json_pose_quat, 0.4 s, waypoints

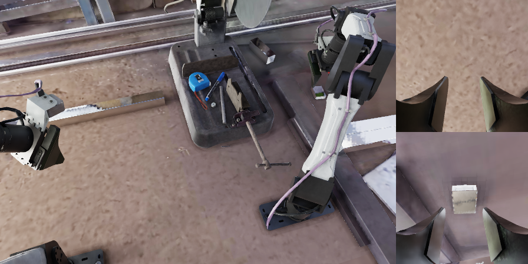R 385 -589 47, 14 -4 -99, -20 -98 1, 53. L 249 270 166, 35 -44 -83, -76 -65 2, 44. Camera -125 5 717, 52 -14 -84, -26 -97 0
{"right": {"position": [0.385, -0.589, 0.047], "rotation": [0.013, 0.992, -0.100, 0.073], "gripper": 0.053}, "left": {"position": [0.249, 0.270, 0.166], "rotation": [0.132, 0.868, -0.399, 0.263], "gripper": 0.044}}

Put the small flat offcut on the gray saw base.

{"right": {"position": [0.379, -0.589, 0.053], "rotation": [0.008, 0.994, -0.091, 0.054], "gripper": 0.054}, "left": {"rotation": [0.132, 0.868, -0.400, 0.264]}}
